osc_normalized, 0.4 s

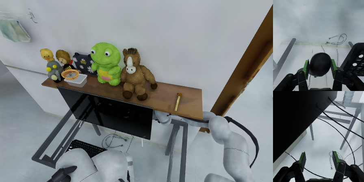R 597 52 57, -9 91 -41, 99 10 0, 71. L 271 191 25, 30 -7 -95, 23 97 0, 57. Camera -76 39 1141, 70 -2 -71, -6 -100 -3

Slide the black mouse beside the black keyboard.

[0.000, 0.000, 0.000, 0.000, 0.000, 0.000, -0.63, 0.000, 0.005, -0.004, 0.000, 0.000, 0.000, 0.62]
